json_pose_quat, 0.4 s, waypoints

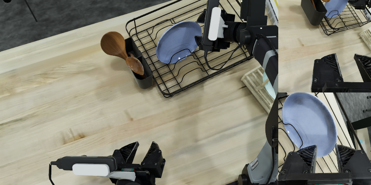R 494 -274 152, 65 42 -64, 76 -36 53, 39. L 191 17 229, 73 -55 -41, -38 -82 42, 40. Camera 37 83 1026, 34 -12 -93, -33 -94 0
{"right": {"position": [0.494, -0.274, 0.152], "rotation": [0.039, 0.708, 0.563, 0.425], "gripper": 0.039}, "left": {"position": [0.191, 0.017, 0.229], "rotation": [0.287, 0.838, -0.072, 0.458], "gripper": 0.040}}

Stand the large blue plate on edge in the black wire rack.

{"right": {"position": [0.457, -0.298, 0.229], "rotation": [0.054, 0.693, 0.563, 0.446], "gripper": 0.040}}
